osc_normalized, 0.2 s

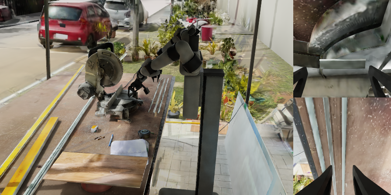R 271 -585 129, 0 -14 -99, 100 -1 1, 29. L 423 -310 107, 50 -10 -86, 19 98 -1, 89. Camera 12 1789 853, 13 -93 -34, -99 -14 0

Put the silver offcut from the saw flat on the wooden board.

[0.000, 0.000, 0.000, 0.000, 0.000, 0.000, 0.34, 0.007, 0.003, -0.023, 0.004, 0.002, 0.002, -0.99]
